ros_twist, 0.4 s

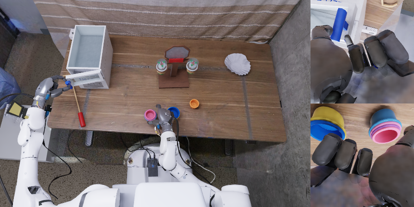R 432 48 81, 20 37 -91, -88 48 0, 93, tips -63 -111 232, -67 -222 232, -22 -142 136, 2 -144 130, 17 -149 127. L 551 519 242, 41 -51 -76, 78 63 0, 28, tips -72 151 214, -71 188 216, -40 149 120, -16 154 117, 1 158 112. Camera 50 49 1221, 38 0 -93, 2 -100 1

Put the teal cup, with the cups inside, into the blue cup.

right_twist: {linear: {x: 0.000, y: 0.000, z: 0.000}, angular: {x: 0.00, y: 0.00, z: 0.00}}
right_gripper: {position: 0.095}
right_thumb: {thumb_x: 0.000, thumb_y: 0.000, thumb_z: 0.000}
right_index: {index_x: 0.000, index_y: 0.000, index_z: 0.000}
right_middle: {middle_x: 0.000, middle_y: 0.000, middle_z: 0.000}
right_ring: {ring_x: 0.000, ring_y: 0.000, ring_z: 0.000}
right_little: {little_x: 0.000, little_y: 0.000, little_z: 0.000}
left_twist: {linear: {x: 0.047, y: 0.024, z: 0.000}, angular: {x: -0.03, y: -0.02, z: -0.03}}
left_gripper: {position: 0.027}
left_thumb: {thumb_x: 0.000, thumb_y: 0.000, thumb_z: 0.000}
left_index: {index_x: 0.000, index_y: 0.000, index_z: 0.000}
left_middle: {middle_x: 0.000, middle_y: 0.000, middle_z: 0.000}
left_ring: {ring_x: 0.000, ring_y: 0.000, ring_z: 0.000}
left_little: {little_x: 0.000, little_y: 0.000, little_z: 0.000}
